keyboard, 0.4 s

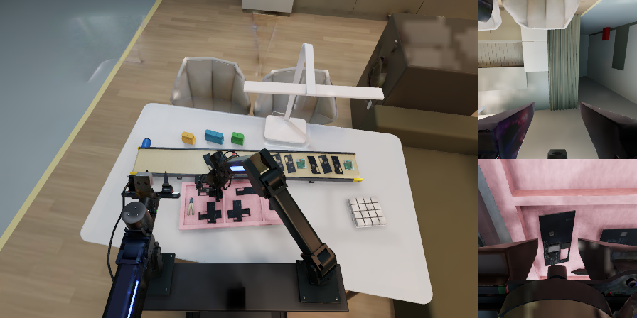R -118 1055 519, -42 91 -1, 4 1 -100, 46. L -259 716 410, 1 8 100, -100 -1 1, 55. Camera 1073, 0 84 55, 100 0 0

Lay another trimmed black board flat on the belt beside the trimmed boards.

R> d3 r20 w2 e1 L> d44 r9 w35 k15 e12 j11 x3
